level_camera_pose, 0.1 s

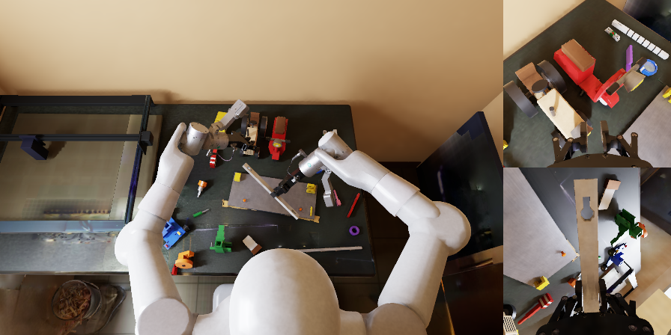R 79 1030 390, -62 74 -25, -34 -55 -77, 20. L -11 1029 582, 63 68 37, 63 -18 -75, 17. Camera 1191, 0 91 42, 100 0 0
R520758347438574475466445423020 L497757395563568537563482425017

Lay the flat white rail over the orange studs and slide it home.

R520763347451584477466457417000
